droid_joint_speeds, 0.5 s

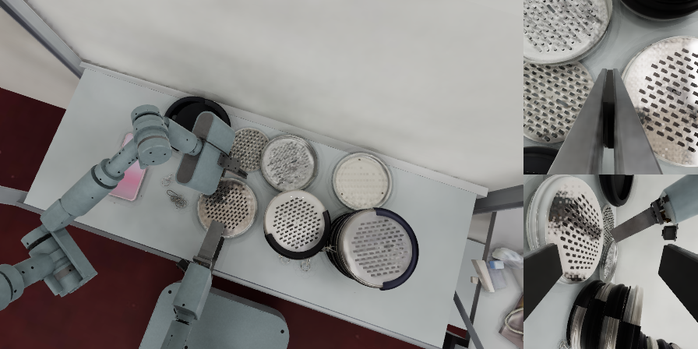R joints 128 -107 -148 -90 -74 64 -25, 345 55 87, 95 0 -31, 31 0 95, 88. L joints -153 -97 126 -96 -32 97 43, 498 55 55, 1 -50 -87, -100 0 -1, 0. Camera 357 -43 914, 18 5 -98, 31 -95 0

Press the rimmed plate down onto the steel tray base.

[0.01, -0.02, 0.07, -0.02, 0.08, -0.02, -0.10, 0.00, -0.01, -0.01, -0.02, 0.00, -0.06, 0.08, -0.04, 1.00]
